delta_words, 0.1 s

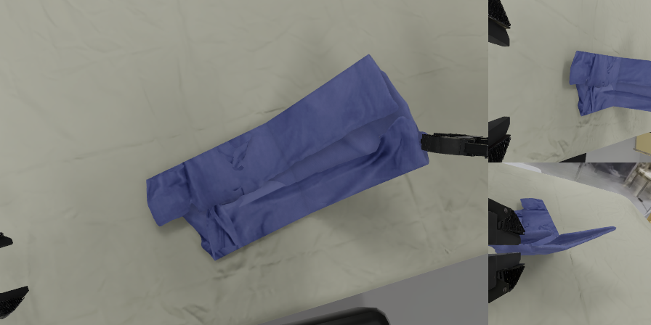R 319 785 262, -72 62 32, 70 66 28, 10. L -395 896 67, 72 62 33, 42 0 -91, 82. Camera 1049, 0 96 27, 100 0 0

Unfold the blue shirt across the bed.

R right 27 down 28 away 8 tipnear 1 tipleft 1 close 10 L right 0
